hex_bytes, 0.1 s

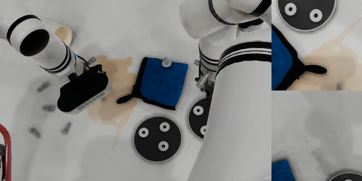R 41 834 378, 2 100 3, 80 1 -60, 27. L -225 849 427, 9 98 16, -88 15 -46, 20. Camera 871, -14 89 43, 99 15 0

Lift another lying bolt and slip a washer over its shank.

80180B81B7FE7DF80F89E7FB80680D800800800AD8
